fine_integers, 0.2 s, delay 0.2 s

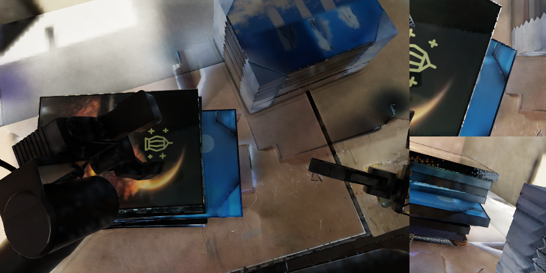R 274 -217 179, 44 86 -25, 18 -36 -92, 57. L 346 123 267, 16 -41 -90, -96 -26 -5, 78. Camera 169 42 923, 26 -4 -96, -14 -99 0
27370,-21719,17868,-18577,1347,-5559,5656,34555,12347,26734,22529,-17518,5670,7774

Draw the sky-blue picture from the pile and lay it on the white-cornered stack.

27999,-14106,13808,-15626,2809,-3425,5586,34836,1997,26370,20103,-21047,3238,7716
